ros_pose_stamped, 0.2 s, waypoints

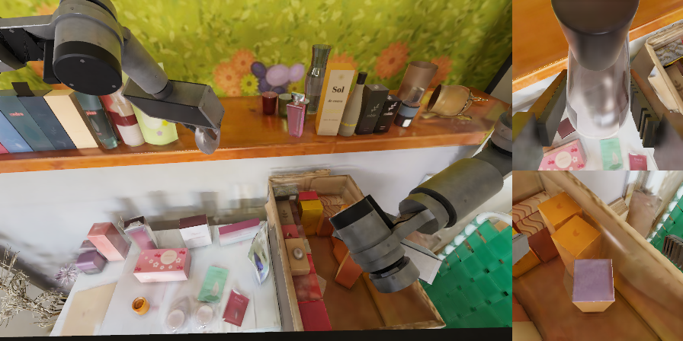R 441 -293 257, 61 -43 -66, -57 -82 1, 92. L 599 114 435, 52 -20 -83, -35 -94 1, 34. Base. Head 0 41. Camera 143 -1 724, 75 -1 -67, -2 -100 0
right_pose: {position: {x: 0.4406, y: -0.2926, z: 0.2574}, orientation: {x: 0.872, y: -0.269, z: 0.390, w: 0.125}}
right_gripper: {position: 0.0920}
left_pose: {position: {x: 0.5987, y: 0.1141, z: 0.4351}, orientation: {x: 0.942, y: -0.171, z: 0.285, w: 0.055}}
left_gripper: {position: 0.0345}
base: {forward: 0.0000, left: 0.0000, turn_left: 0.000}
head: {pan: 0.000, tilt: 0.719}

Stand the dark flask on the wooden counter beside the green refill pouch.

right_pose: {position: {x: 0.4404, y: -0.2928, z: 0.2575}, orientation: {x: 0.872, y: -0.270, z: 0.389, w: 0.126}}
left_pose: {position: {x: 0.6275, y: 0.1178, z: 0.4601}, orientation: {x: 0.957, y: -0.042, z: 0.287, w: 0.013}}
left_gripper: {position: 0.0000}
head: {pan: 0.000, tilt: 0.717}
